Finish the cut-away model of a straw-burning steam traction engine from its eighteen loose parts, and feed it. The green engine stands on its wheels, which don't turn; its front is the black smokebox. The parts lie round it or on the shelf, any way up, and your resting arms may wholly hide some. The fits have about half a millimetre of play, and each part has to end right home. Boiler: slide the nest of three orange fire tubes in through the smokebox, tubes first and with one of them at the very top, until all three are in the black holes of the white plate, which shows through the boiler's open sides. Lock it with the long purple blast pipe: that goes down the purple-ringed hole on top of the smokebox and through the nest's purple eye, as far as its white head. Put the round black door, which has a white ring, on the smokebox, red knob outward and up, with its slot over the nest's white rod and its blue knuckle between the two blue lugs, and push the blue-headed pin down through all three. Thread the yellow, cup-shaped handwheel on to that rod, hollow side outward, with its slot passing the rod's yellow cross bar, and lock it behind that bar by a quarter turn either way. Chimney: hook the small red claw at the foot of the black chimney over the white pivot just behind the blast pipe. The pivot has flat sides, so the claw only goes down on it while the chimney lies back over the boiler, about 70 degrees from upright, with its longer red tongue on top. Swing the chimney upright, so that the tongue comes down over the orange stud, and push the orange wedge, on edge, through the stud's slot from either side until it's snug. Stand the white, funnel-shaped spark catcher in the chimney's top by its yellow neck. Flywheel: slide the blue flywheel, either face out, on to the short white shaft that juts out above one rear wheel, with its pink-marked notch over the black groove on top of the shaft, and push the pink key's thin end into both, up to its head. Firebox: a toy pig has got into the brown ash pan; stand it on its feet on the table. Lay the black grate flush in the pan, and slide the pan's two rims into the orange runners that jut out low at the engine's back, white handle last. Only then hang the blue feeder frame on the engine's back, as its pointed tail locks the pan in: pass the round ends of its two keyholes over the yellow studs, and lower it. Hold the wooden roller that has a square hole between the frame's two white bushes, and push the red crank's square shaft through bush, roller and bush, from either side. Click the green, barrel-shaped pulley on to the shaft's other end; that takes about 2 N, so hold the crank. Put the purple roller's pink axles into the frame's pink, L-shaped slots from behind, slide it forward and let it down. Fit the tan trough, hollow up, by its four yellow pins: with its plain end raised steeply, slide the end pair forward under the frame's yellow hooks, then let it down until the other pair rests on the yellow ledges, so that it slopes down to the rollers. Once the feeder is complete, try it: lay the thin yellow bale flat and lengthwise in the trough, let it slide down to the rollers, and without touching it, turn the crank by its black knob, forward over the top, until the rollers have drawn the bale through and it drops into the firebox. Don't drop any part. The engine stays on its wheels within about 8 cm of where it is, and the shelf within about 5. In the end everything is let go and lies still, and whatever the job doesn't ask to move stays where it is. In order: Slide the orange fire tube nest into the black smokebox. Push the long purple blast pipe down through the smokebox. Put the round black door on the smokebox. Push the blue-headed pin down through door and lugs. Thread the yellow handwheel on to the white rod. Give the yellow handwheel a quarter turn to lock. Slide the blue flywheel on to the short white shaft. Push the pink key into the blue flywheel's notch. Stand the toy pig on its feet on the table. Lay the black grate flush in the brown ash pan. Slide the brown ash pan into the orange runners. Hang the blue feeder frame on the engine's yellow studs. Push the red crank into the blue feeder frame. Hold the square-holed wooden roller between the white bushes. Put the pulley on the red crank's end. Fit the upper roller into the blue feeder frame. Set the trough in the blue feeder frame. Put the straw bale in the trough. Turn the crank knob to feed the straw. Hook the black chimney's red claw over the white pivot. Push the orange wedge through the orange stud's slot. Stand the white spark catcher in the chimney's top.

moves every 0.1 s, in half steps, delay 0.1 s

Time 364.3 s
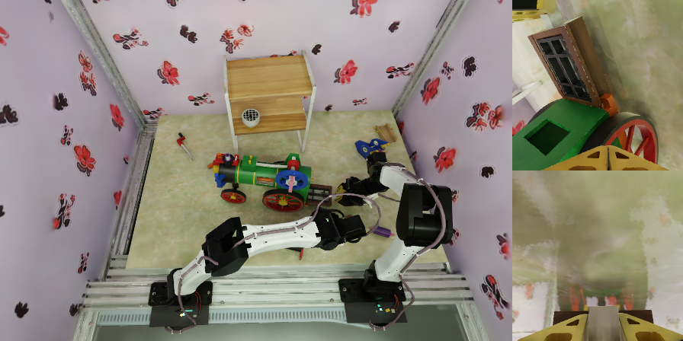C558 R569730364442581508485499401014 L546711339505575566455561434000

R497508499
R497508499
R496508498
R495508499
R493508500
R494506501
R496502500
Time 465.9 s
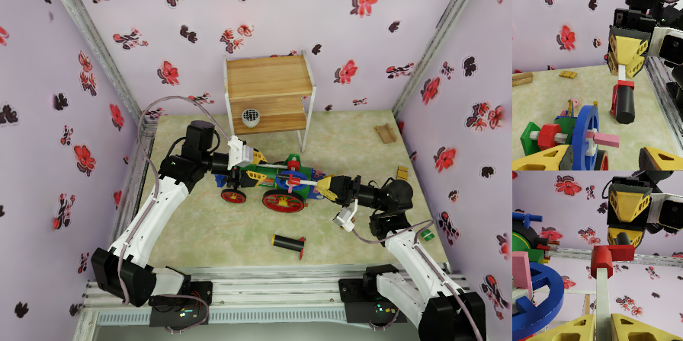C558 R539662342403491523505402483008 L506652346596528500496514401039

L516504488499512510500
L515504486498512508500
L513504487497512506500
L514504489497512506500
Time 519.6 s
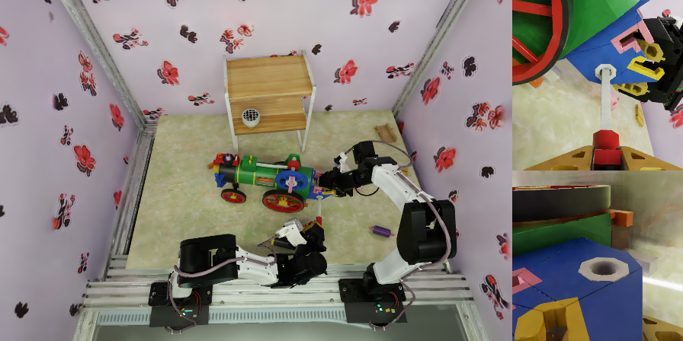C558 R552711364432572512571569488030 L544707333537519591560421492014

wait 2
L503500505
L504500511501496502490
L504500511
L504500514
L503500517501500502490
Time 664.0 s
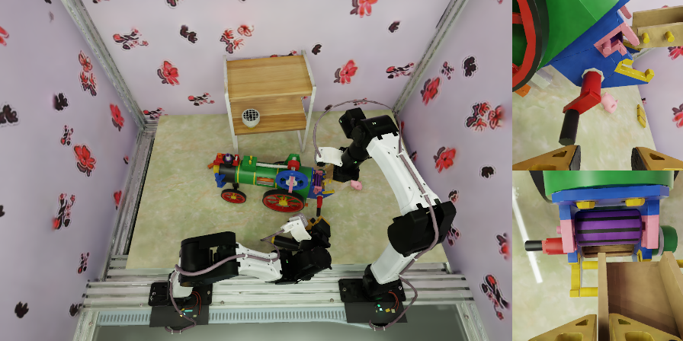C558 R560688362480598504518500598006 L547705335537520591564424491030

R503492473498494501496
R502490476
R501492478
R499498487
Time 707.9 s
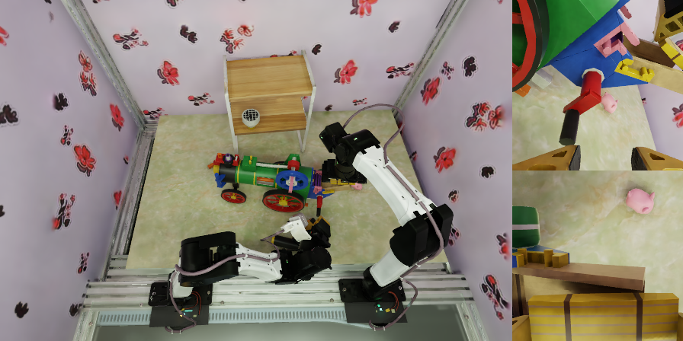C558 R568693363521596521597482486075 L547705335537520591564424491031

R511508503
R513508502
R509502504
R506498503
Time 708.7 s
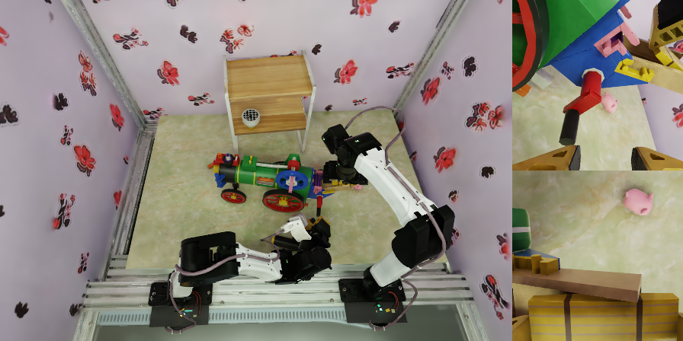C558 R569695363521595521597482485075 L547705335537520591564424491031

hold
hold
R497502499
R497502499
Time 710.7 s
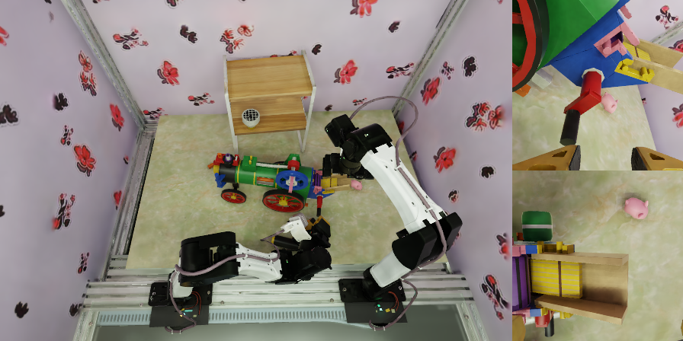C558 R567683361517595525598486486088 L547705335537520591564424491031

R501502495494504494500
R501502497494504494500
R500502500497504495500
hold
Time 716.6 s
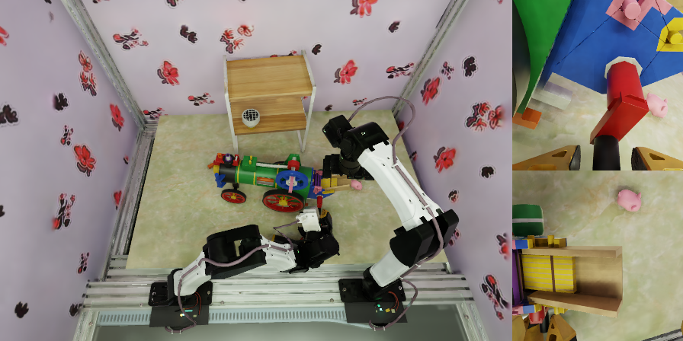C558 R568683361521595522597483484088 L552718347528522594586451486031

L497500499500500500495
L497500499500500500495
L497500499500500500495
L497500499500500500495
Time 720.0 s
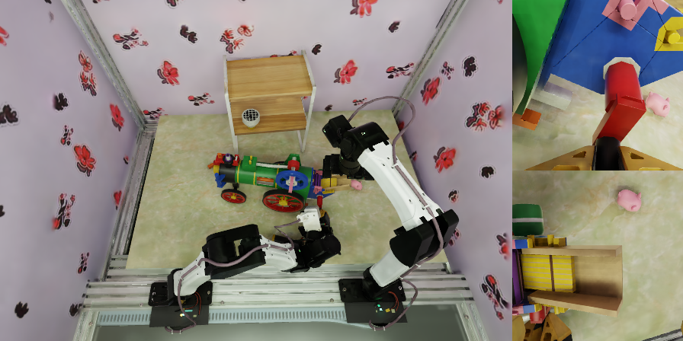C558 R568683361521595522597483484088 L552717347527524593588454487013

L523486496
L523484496503500494500
L525482495503500494500
L525480495504500491500
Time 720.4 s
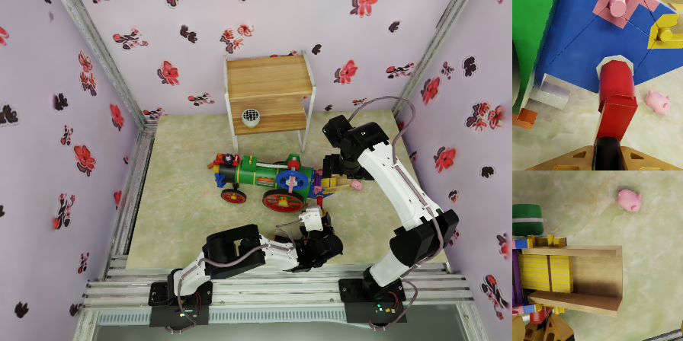C558 R568683361521595522597483484088 L553717347527525593588455487013

L525476495504500491500
L525474495504498491500
L525470495504498491500
L525468495505498488500
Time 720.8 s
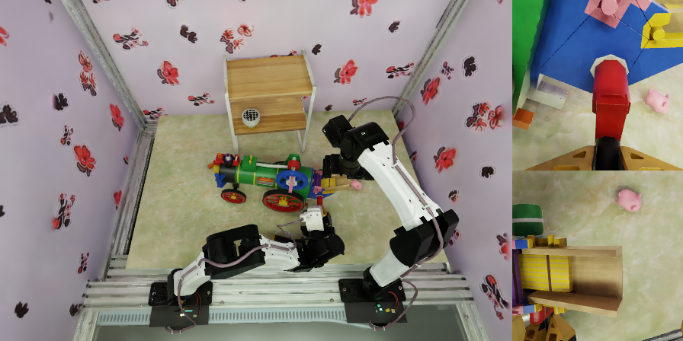C558 R568683361521595522597483484088 L554717347526525593589456487013

L521468497505498488500
L521464497505498488500
L520462498505498488500
L519458496505498485500
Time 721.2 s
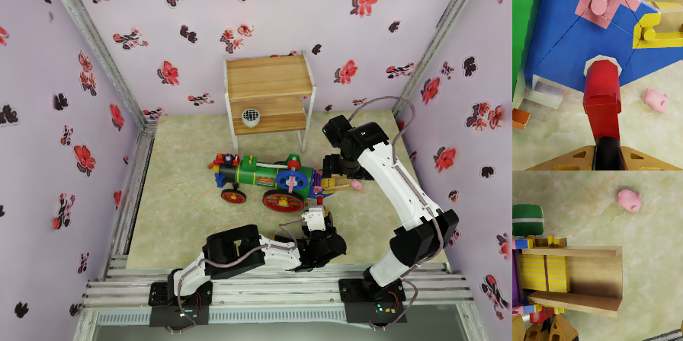C558 R568683361521595522597483484088 L554716346526526593589457487013

L517456497505498485500
L514452501505498485500
L513450502505498485500
L511446503505498485500
L511442503505498485500
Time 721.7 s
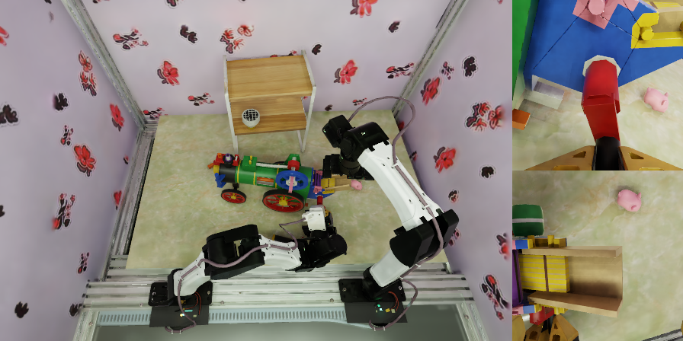C558 R568683361521595522597483484088 L554716346526526593590458487013

L509440504504498484500
L508436505506498483500
L508434505507496480500
L505434504507496480500
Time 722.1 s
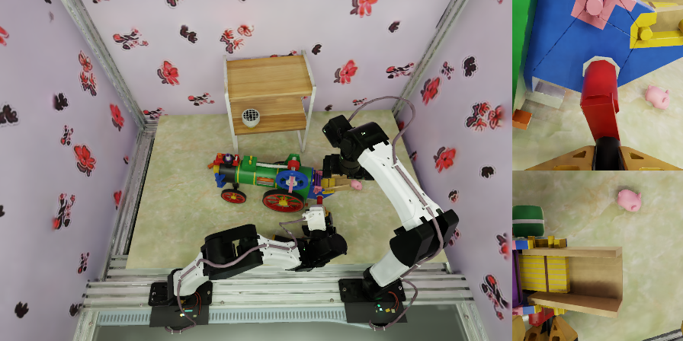C558 R568683361521595522597483484088 L554715346527528592590459486013

L503436505507494480500
L501438506508494482500
L501440506509492481500
L501440506509492481500
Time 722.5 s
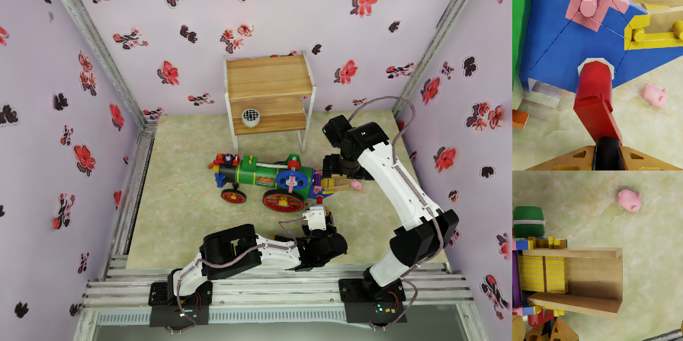C558 R568683361521595522597483484088 L554715346528528592590459485013

L501440506509492481500
L502440508509492481500
L502442508509492481500
L500500500500500500500
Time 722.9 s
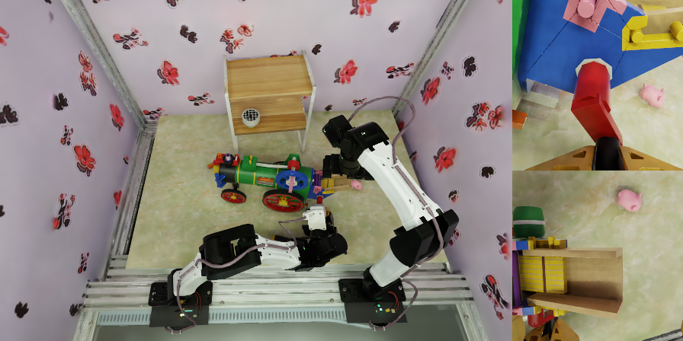C558 R568683361521595522597483484088 L555714345529528592589458485013

L500500500500500500500
L497514502
L495524503498498508500
L495530503499500510500
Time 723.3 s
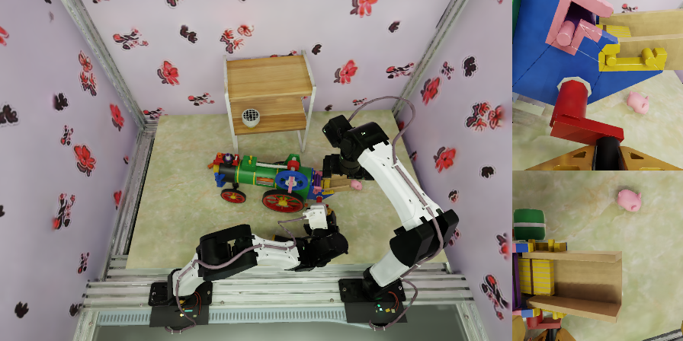C558 R568683361521595522597483484088 L555710345530526592587454484013

L497532502497500511500
L497532502497500511500
L497534502497500511500
L497534502497500511500
L500528500501496506500
L504526500505492504500
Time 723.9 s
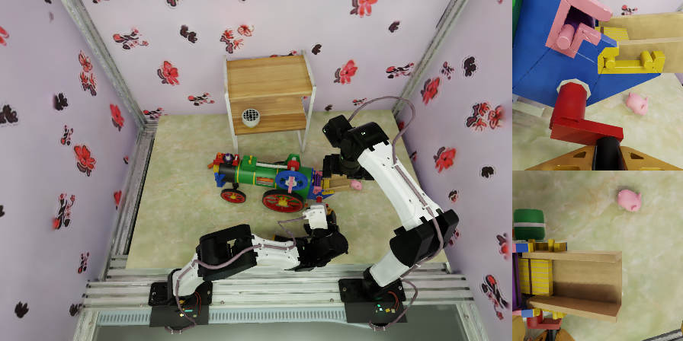C558 R568683361521595522597483484088 L555709345530525592587454484013

L502522503504492502500
L500524504502494503500
L498524504
L498522504
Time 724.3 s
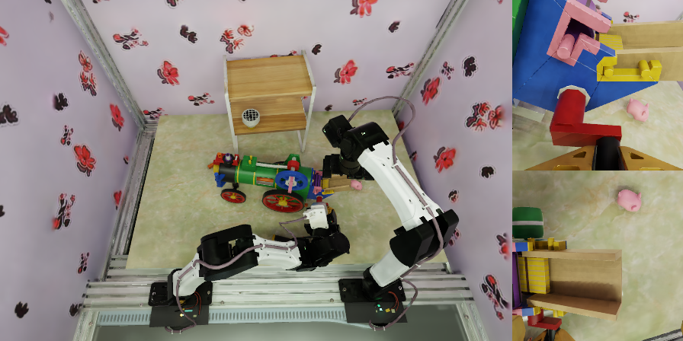C558 R568683361521595522597483484088 L555709346528524593587453486013

L494520506
L492516507
L490514506
L488514507
L483512507
L481510507
L479508508
L475508508
L473508509500498507500
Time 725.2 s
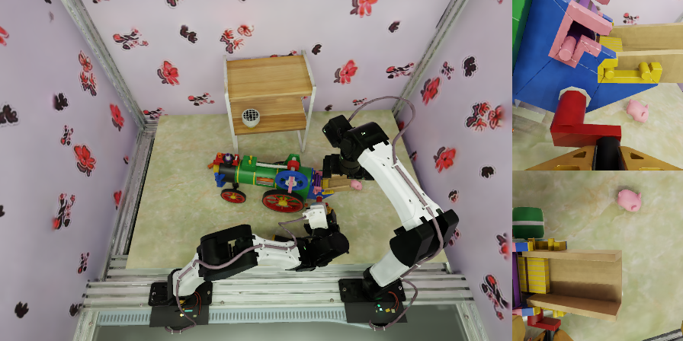C558 R568683361521595522597483484088 L555708346528523593587452486012

L473512509500498507500
L473516509498500508500
L475520508498500508500
L474522506499500510500
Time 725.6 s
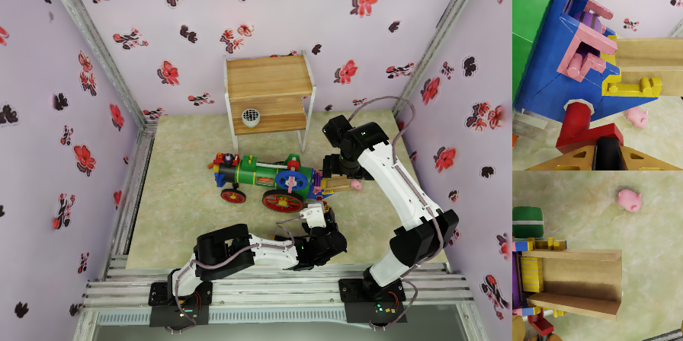C558 R568683361521595522597483484088 L553706346527522594586451487012

L476526507497502511500
L478528506497502511500
L480528505497504511500
L481530504496504509500
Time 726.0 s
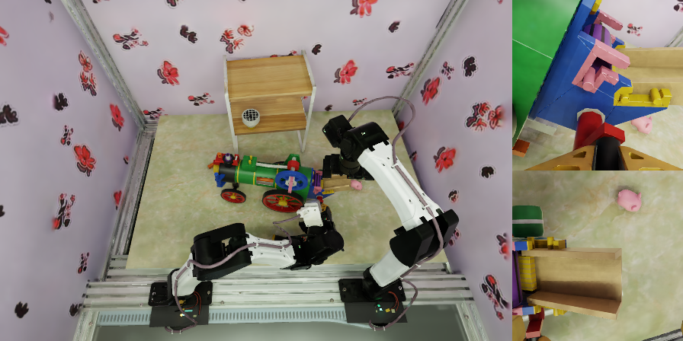C558 R568683361521595522597483484088 L550705347525522594587452488012

L481532504496504509500
L486532504495506508500
L488532503495508508500
L489532502495508508500
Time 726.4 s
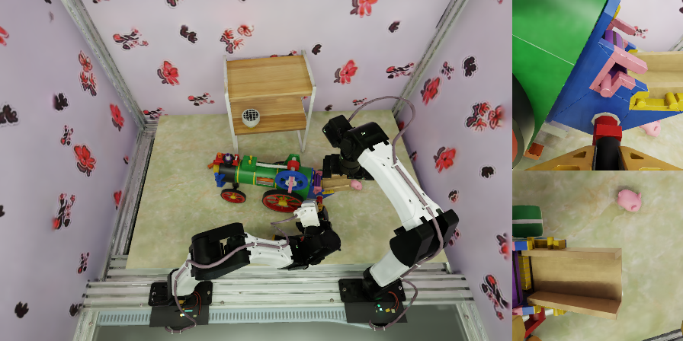C558 R568683361521595522597483484088 L547707347523522595588453489012

L494530501496508505500
L498526501495510503500
L500522500496510500500
L502520499496510498500
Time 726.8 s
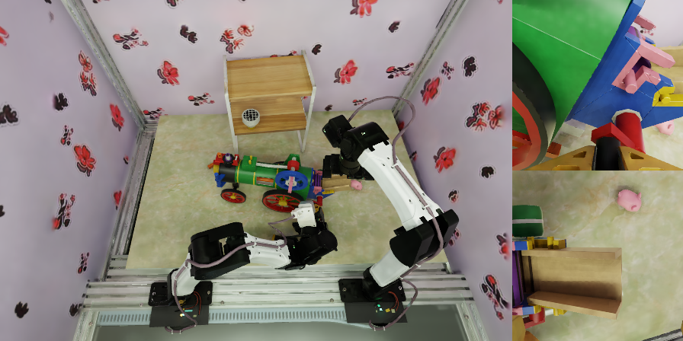C558 R568683361521595522597483484088 L545709348522523595590457490012

L502518499496510498500
L502516499498508497500
L500518500498508497500
L500518500499508498500
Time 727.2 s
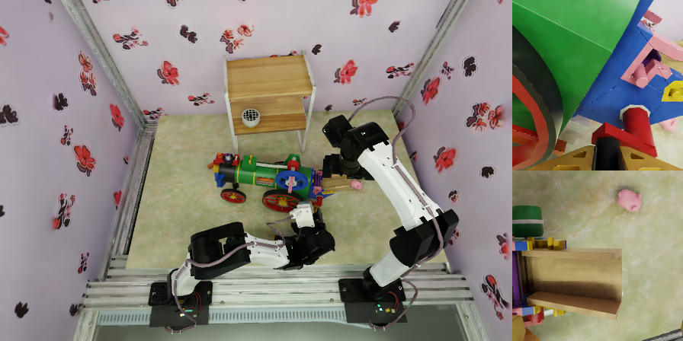C558 R568683361521595522597483484088 L544711348523523594589456489012

L500522500497508499500
L498522501497506499500
L498526501498506501500
L498528501498506501500
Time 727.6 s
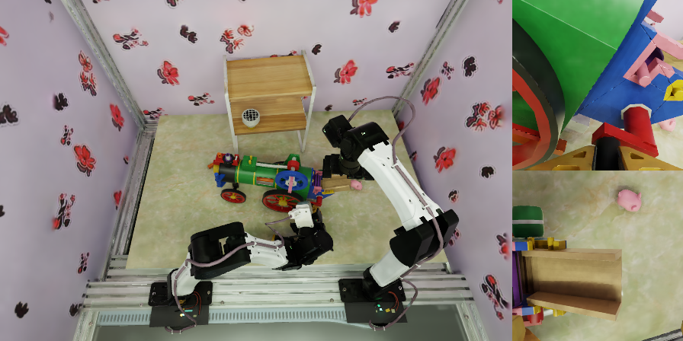C558 R568683361521595522597483484088 L544711348525523594588454488012

L498532501497506502500
L498532501498504504500
L498532501498504504500
L498532501498504504500
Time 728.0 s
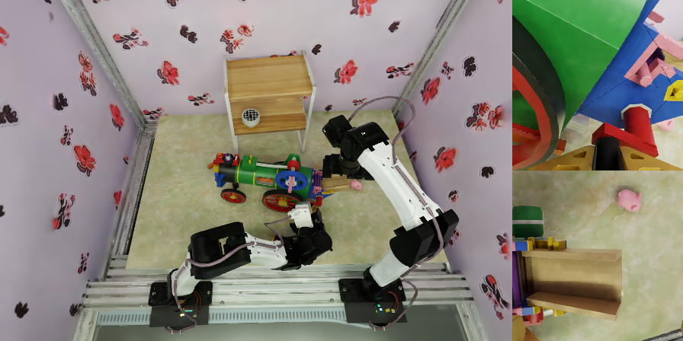C558 R568683361521595522597483484088 L544711348525522594588454488012

L498532501498504504500
L498532501498504504500
L498532501498504504500
L498530501497504506500
L498526501497504506500
L498518501497502506500
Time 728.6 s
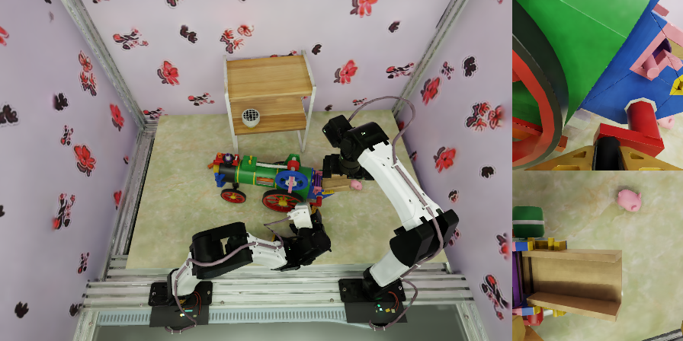C558 R568683361521595522597483484088 L544713348526523594587453487013

L498514501
L496512500
L496510500
L496508500
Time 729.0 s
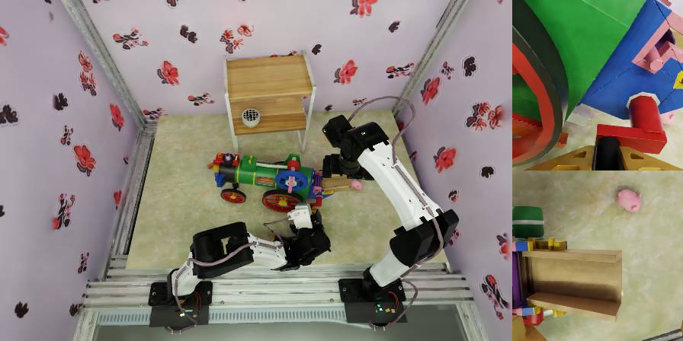C558 R568683361521595522597483484088 L544714348527523593587453486013

L496508500
L496508500
L496508500
L496506500
L496506500
L496504500
L496504500
L496504500
L496504500
L497508499
L501514497
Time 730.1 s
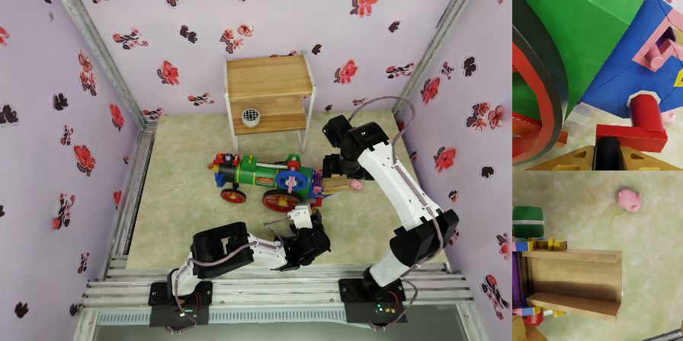C558 R568683361521595522597483484088 L544714348527524593587453486012

L502520496
L502520496
L500518496
L500516496
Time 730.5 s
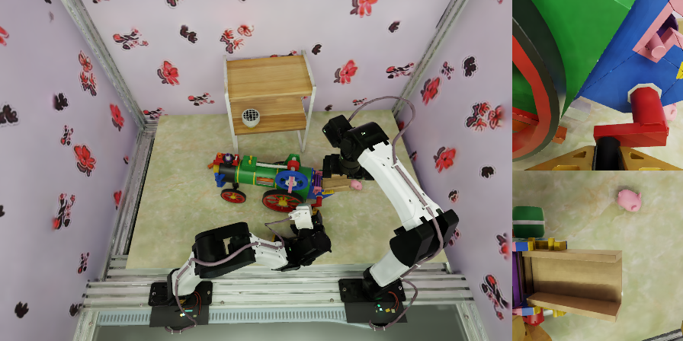C558 R568683361521595522597483484088 L545715348528524593588454486012

L500518496
L501520495
L501520495
L501522495
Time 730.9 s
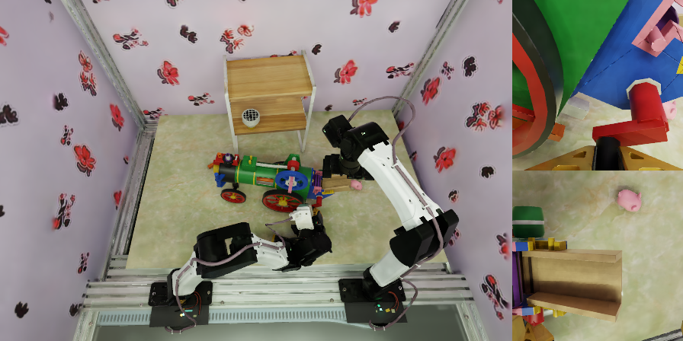C558 R568683361521595522597483484088 L546716347528524593587454485012

L501522495
L503522494
L503522494
L505524492
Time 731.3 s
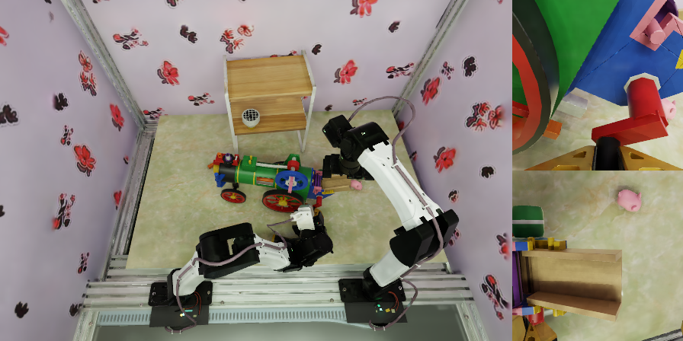C558 R568683361521595522597483484088 L547717347528523593587453486012

L505524492
L507524491
L508524490
L511524491
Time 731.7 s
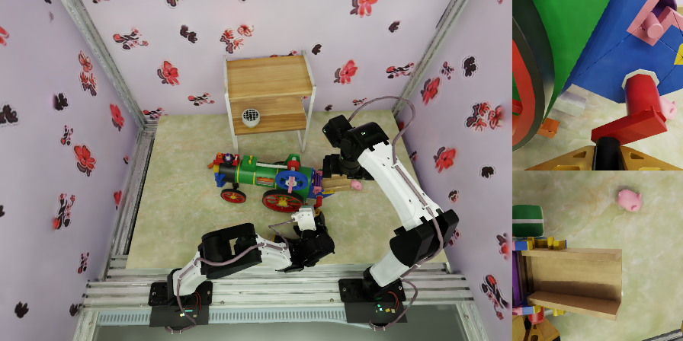C558 R568683361521595522597483484088 L548717348527523594587453486012

L511524491
L512524488
L513522487
L515522486
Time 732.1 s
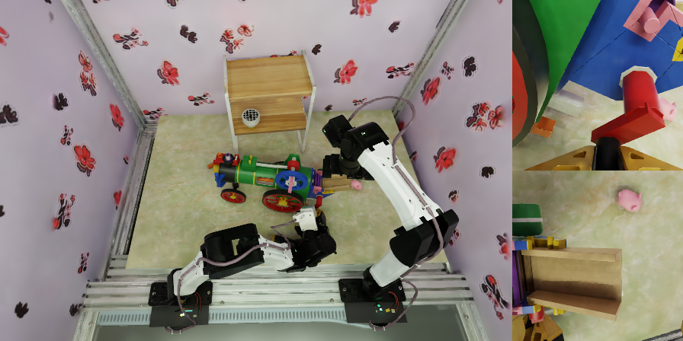C558 R568683361521595522597483484088 L549718348526522594587453487012

L515522486
L515522486498504504500
L512520486498506504500
L511520487498506504500
